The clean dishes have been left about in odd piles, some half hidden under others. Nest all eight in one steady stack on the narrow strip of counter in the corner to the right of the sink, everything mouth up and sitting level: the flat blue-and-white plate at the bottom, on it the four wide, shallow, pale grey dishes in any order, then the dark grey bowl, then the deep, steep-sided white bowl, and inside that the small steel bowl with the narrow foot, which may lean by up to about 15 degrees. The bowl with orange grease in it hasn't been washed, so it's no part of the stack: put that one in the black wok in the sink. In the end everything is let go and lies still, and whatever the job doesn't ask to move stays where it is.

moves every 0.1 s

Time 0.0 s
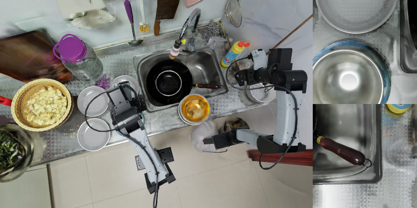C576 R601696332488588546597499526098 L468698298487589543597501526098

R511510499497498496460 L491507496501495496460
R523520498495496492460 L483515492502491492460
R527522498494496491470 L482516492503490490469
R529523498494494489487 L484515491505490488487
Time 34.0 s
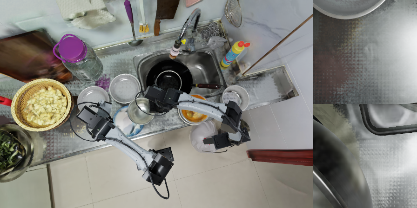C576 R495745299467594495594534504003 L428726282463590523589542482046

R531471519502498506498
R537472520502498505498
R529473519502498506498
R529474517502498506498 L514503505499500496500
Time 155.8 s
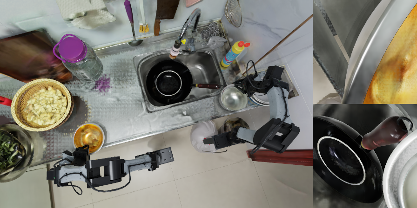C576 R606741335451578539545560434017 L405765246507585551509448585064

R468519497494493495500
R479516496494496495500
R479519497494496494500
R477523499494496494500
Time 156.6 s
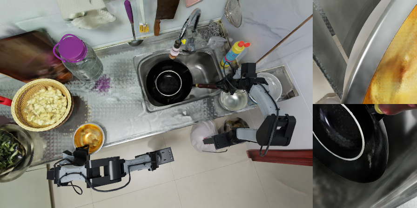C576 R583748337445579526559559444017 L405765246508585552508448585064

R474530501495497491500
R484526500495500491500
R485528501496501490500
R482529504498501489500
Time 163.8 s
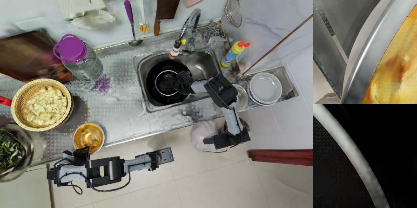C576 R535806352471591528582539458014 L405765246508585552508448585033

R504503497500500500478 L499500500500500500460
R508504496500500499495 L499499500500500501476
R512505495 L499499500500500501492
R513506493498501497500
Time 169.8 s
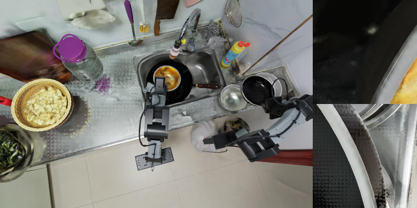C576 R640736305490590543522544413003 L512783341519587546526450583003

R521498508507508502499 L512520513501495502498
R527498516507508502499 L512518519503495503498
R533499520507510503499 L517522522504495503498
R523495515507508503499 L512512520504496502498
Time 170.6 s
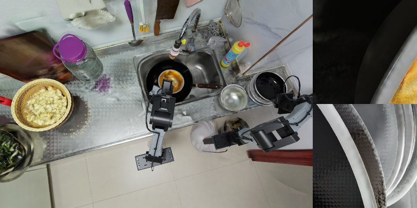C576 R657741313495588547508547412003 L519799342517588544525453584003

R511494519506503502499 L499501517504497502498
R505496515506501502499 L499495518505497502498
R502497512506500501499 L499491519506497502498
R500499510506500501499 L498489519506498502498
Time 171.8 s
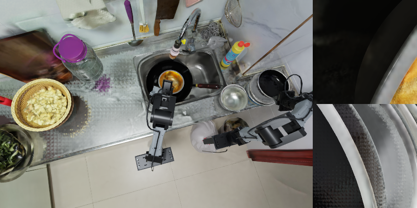C576 R663746318498587549506549413003 L520800342517588545524452584003

R491499503504498504499 L497491516505498502498
R491498503504498503499 L497491516505498502498
R491497503504498503499 L497491516505498502498
R491497503504498503499 L497491516504498502498
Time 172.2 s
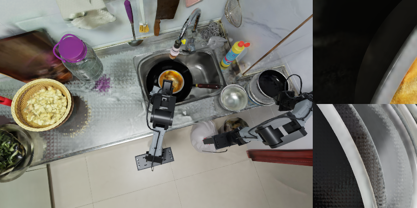C576 R663746318498587549505549413003 L520800343517587546524451584003

R491497503504498503499 L497492514504498502498
R491497503504498503499 L498495509503498501498
R491497503504498503499 L498497505
R492498503504499502499 L498498504
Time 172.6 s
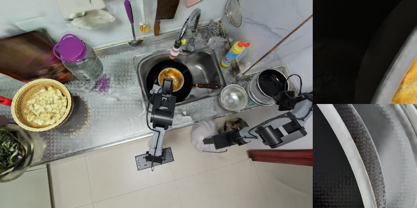C576 R662746319496586550505550414003 L519799345516586548524450583003

R494498501503499502499 L498498503
R496497501 L498498503
R499496501 L498498503
R499496500 L498498503
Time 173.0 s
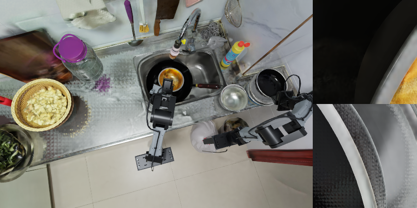C576 R661746319494586551505551414003 L519799345516586548524450583003

R499497500 L498498503
R500497500 L499498503
R500497500 L499498503
R499497500 L500498503
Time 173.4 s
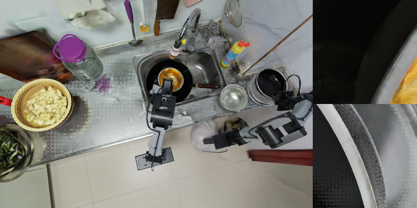C576 R661746319494586551505552414003 L519799346515586548524450583003

R500497500 L500498503
R500497500 L500498503
R500497500 L500498503
R500497500 L500498503
R499497500 L500498503
R500497500 L500499502
R500497499
R500497499
R500497500
R499504496501500496499 L501506501500500499498
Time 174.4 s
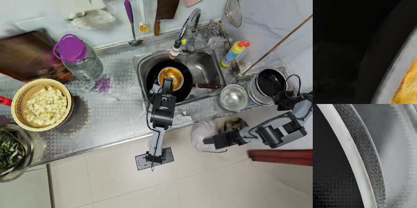C576 R661746319494585552505552415003 L519798346515586549523449583003

R499511492502500494499 L501512503500500497498
R498510492501500494499 L501513501499500497498
R500510494501500496499 L502513498498501497498
R503509496501500496499 L503511498499501497498
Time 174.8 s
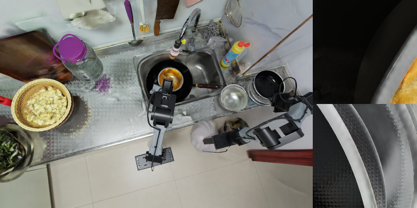C576 R659750318497585553507553416003 L519802347515586549523448583003

R503510495500500497499 L504510500499501497498
R503507495 L503508499499501497498
R504506496 L503507498499501497498
R505507497 L503507497499501497498
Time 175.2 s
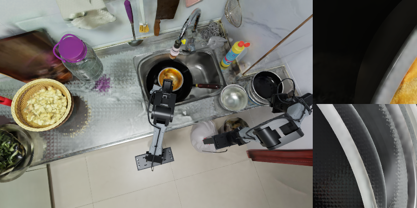C576 R659753318497584554508554416003 L520804348515585550522447582003

R504510496 L503509496498501498498
R504511496 L502511495498501498498
R503510495 L502512494497501498498
R502509495 L501511492497502498498
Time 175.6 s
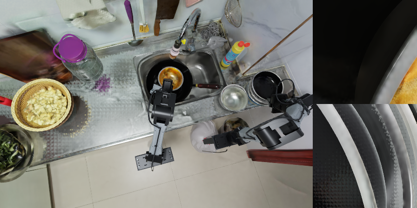C576 R659754318499584554509554417003 L520804349516584552522446581003

R502508495 L501511491496502498498
R502507495 L501511491496502499498
R502507495 L501511490496502499498
R502507495 L501511490496502499498
R502507495 L501511490496502499498
R502507496 L501511490496502499498
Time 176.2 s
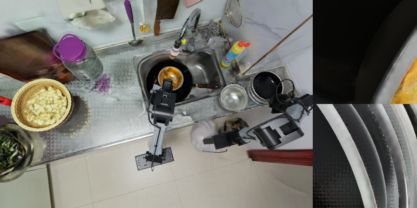C576 R660754318499584555509555417003 L520804349516584552521446581003

R502506496 L501511490496502499498
R501505496 L501511491496502499498
R501505496 L502511491496502499498
R501505496 L501511491496502499498
R501505496 L501511491496502499498
R501505496 L501511491496502499498
R501505496 L501511491496502499498
R501504496 L501511491496502499498
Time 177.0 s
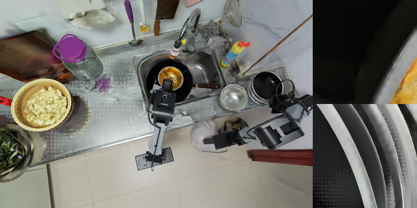C576 R660755318498583555508555417003 L520804349516584552521446581003

R501504496 L501511491496502499498
R501504497 L502511491496502499498
R501503497 L501511491496502499498
R500503497 L502511491496502499498
R501503497 L501511491496502499498
R501503497 L501511491496502499498
R500503497 L501511491496502499498
R500503497 L502511491496502499498
R500503497 L502511491496502499498
R500503497 L501511491496502499498
R500503497498501499516 L502510491496502499524
R500502498498500499517 L502510491496502499524
R501500499499500499511 L501507492496502499515
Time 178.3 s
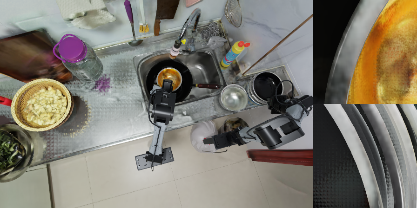C576 R660756317498584554509554416017 L520806348516585551522447582025

R501497499 L501501494497502498500
R501489494 L500490490
R501480488 L498480486
R503471485 L495470482
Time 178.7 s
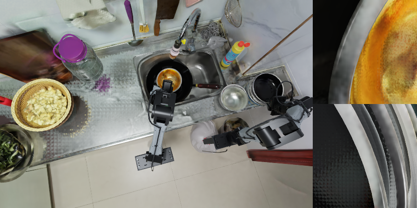C576 R658755314495585552507552415018 L520805346517586548522449583025

R508465486501501496500 L494462481
R502464495500496494500 L493457485501507500500
R495462504500492492500 L493454488501512502500
R496469507501492492500 L494465491501512502500
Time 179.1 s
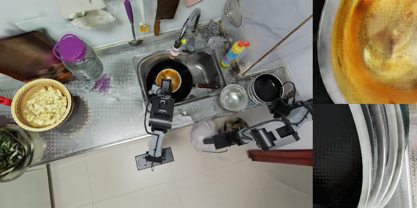C576 R655748309493587548508549413018 L518792343518586548526449582025

R486474508499490492500 L496468495501515502500
R475477507497487494500 L497470495500519502500
R474477508498487494500 L498467501502518502500
R475476505498488493500 L497457507506519501500
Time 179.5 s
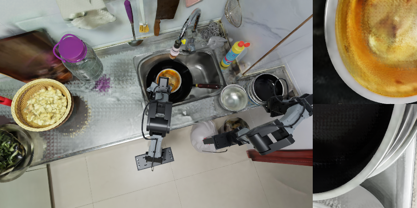C576 R645745310487590542520544412018 L517787341522589541539454580025

R472475502497487493500 L495454504506520501500
R471475500497487493500 L492457500505520501500
R472475500498487493500 L488456495505520501500
R471476499497486493500 L485455489504521501500
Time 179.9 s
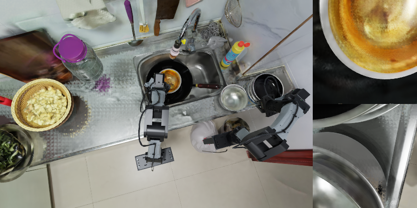C576 R633742307482593532535536414018 L513777339527590535552456573025

R477478500498488494500 L487460490505518501500
R482480501499489493500 L484460490506517501500
R483482500498489494500 L483462483504516501500
R484483500498489494500 L481464482504515500500
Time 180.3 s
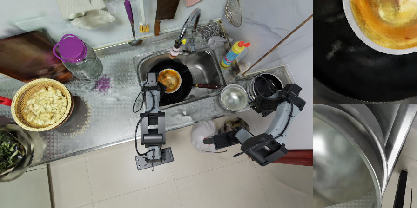C576 R624739305479595522549530418018 L506768333530591529562458567025

R493484502501493495500 L480463483506515500500
R499486504503498495500 L479463481505515501500
R502487505504499496500 L480465481505514501500
R501487506504500497500 L480463482506514501500
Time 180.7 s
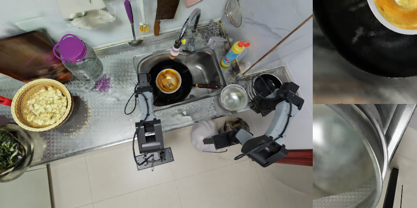C576 R623738305480596520552528419018 L499760325532592524569460561025

R501487506504500497500 L479463480506514501500
R501487506504500497500 L480464480506513501500
R501487506504500497500 L479463480507512501500
R501487506504500497500 L480463479507512501500
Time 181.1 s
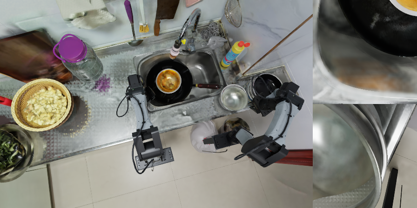C576 R623738305480596520553527420018 L491752318532592521574461555025

R501487506504500497500 L479463479508512501500
R500490505503500498500 L480462479508511501500
R500492504 L480462479508511500500
R500492504503501499500 L482464480508510500500
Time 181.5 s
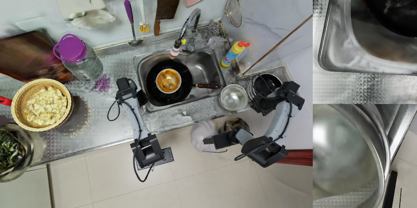C576 R623737305481596521554528420018 L483742310533592520578461549025

R500492504503501499500 L488472487508509500500
R500492503 L492476489508508500500
R500493503 L494478489507507500500
R500493503 L493478488506506500500
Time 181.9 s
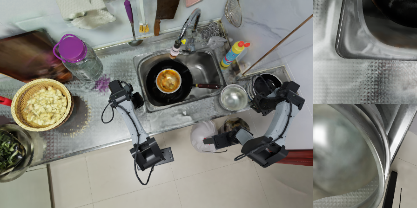C576 R623737305481596521554528420018 L478737306534592520581461544025

R500493503 L495478490506505500500
R500493503 L496481492506505500500
R500493503 L498483493506504499500
R501493503 L499484493506503499500
